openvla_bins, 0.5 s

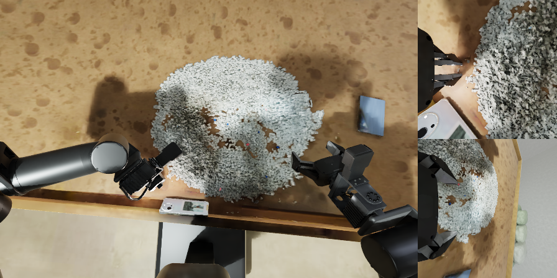R 295 22 607, -23 -64 73, 96 -26 8, 107. L -186 137 737, -1 20 98, 67 73 -14, 21. Camera 762, 1 -19 -98

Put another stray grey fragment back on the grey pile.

128 128 128 128 128 128 255 128 127 128 129 128 128 0
